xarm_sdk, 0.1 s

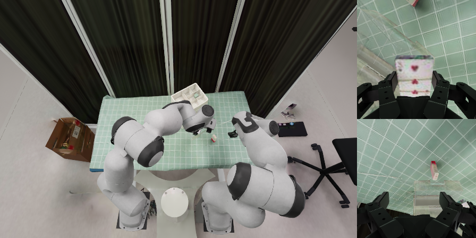R 413 -356 202, 40 29 -87, -58 81 0, 85. L 454 -118 137, 20 10 -97, -94 29 -16, 55. Camera -153 -15 1265, 51 1 -86, 3 -100 0
right.set_servo_cartesian([412.7, -355.6, 202.3, 179.7, 29.6, -144.5])
right.set_gripper_position(847)
left.set_servo_cartesian([454.4, -118.3, 137.2, -170.4, 8.9, -105.9])
left.set_gripper_position(546)

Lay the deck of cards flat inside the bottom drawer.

right.set_servo_cartesian([412.7, -355.4, 202.4, 179.7, 29.6, -144.5])
right.set_gripper_position(850)
left.set_servo_cartesian([464.0, -130.8, 134.0, -171.8, 11.6, -115.1])
left.set_gripper_position(147)
